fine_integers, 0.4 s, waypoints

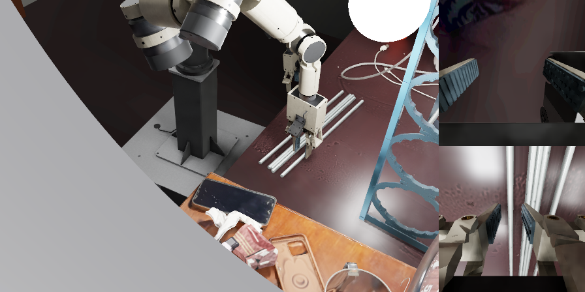R 551 -345 36, 2 10 -100, -98 22 0, 27. L 241 438 -404, 14 2 -99, -1 -100 -2, 76. Base. Camera 805 -1228 916, -35 63 -70, 87 49 0
55111,-34455,3616,-19212,23910,996,2684,24079,43837,-40371,-31107,234,-2239,7560,0,0,0

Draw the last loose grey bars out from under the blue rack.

54483,-35429,5675,-19183,23886,907,7560,24071,43839,-40371,-31109,238,-2243,7560,0,0,4
